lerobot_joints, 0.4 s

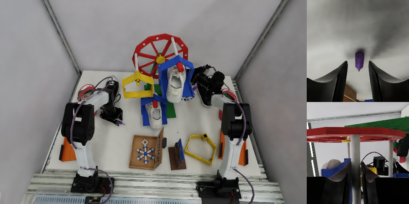R joints 2 127 86 52 -49 106, 554 -132 254, 61 79 12, -4 18 -98, 14. L joints -7 115 79 -56 -1 -77, 347 233 21, -2 0 -100, 94 -34 -2, 35. Camera -127 33 931, 57 0 -82, 3 -100 3
{"right_j1.pos": 1.7, "right_j2.pos": 127.3, "right_j3.pos": 86.1, "right_j4.pos": 51.5, "right_j5.pos": -49.3, "right_j6.pos": 106.1, "right_grip.pos": 16, "left_j1.pos": -7.3, "left_j2.pos": 114.8, "left_j3.pos": 79.1, "left_j4.pos": -56.0, "left_j5.pos": -1.2, "left_j6.pos": -76.8, "left_grip.pos": 40}

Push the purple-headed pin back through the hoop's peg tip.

{"right_j1.pos": 1.8, "right_j2.pos": 127.7, "right_j3.pos": 86.3, "right_j4.pos": 51.7, "right_j5.pos": -50.4, "right_j6.pos": 106.0, "right_grip.pos": 0, "left_j1.pos": -7.6, "left_j2.pos": 114.7, "left_j3.pos": 78.2, "left_j4.pos": -55.3, "left_j5.pos": -0.7, "left_j6.pos": -76.7, "left_grip.pos": 40}
